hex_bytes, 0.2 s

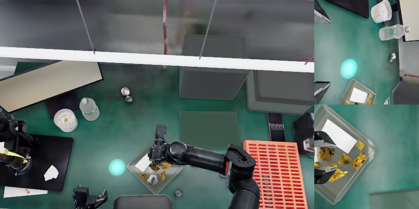R 25 1322 318, 1 100 5, 99 0 -13, 43. L -263 1280 184, 12 61 79, 99 0 -15, 107. Camera 1383, 1 91 42, 100 -2 0

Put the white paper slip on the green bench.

81D6A080A7E97DEBC1973800800800800800800000
